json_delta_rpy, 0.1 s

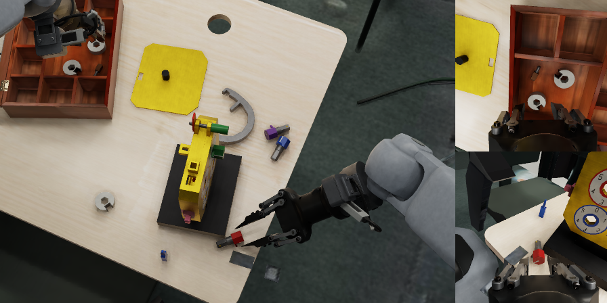R 360 113 17, -47 65 -60, 71 68 19, 31. L 587 528 44, 30 3 -95, -48 87 -12, 44. Camera 108 33 1015, 35 15 -92, 40 -92 0

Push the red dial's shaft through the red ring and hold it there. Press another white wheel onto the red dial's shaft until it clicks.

{"right": {"position": {"x": -0.4, "y": 0.5, "z": -0.5}, "grip": 0.35}, "left": {"position": {"x": -0.4, "y": -0.2, "z": -2.4}, "rotation": {"roll": 0.0, "pitch": 0.3, "yaw": 0.7}}}
